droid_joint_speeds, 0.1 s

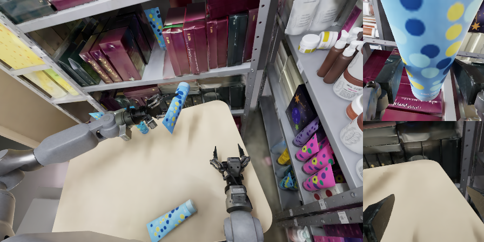R joints -99 76 33 127 12 -12 0, 424 -209 88, 95 14 -26, 15 -99 1, 88. L joints -3 -38 56 -98 23 -25 -20, 527 -30 266, 35 -93 7, -6 -10 -99, 57. Camera 148 -206 728, 51 27 -82, 14 -96 -23

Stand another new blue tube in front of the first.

[0.00, 0.00, 0.00, 0.00, 0.00, 0.00, 0.00, 0.00, 0.15, 0.09, -0.03, -0.16, -0.59, 0.20, 0.00, 0.82]
